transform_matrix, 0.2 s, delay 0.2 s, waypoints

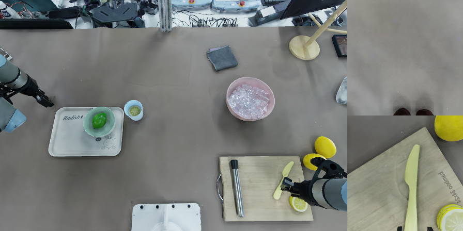R 164 -446 88, 1 0 -100, -54 -84 0, 34. L 575 543 17, 0 0 -100, 73 68 0, 76. Camera 198 -31 823, 34 -1 -94, -2 -100 0
right matrix: 0.842 -0.540 0.005 0.164 -0.540 -0.842 -0.004 -0.446 0.006 0.000 -1.000 0.088; gripper: 0.034
left matrix: -0.679 0.734 0.003 0.575 0.734 0.679 -0.003 0.543 -0.004 0.000 -1.000 0.017; gripper: 0.076

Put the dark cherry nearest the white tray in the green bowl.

right matrix: 0.840 -0.542 -0.001 0.164 -0.542 -0.840 -0.002 -0.446 0.000 0.002 -1.000 0.087
left matrix: -0.683 0.731 -0.003 0.575 0.731 0.683 -0.002 0.543 0.000 -0.003 -1.000 0.013
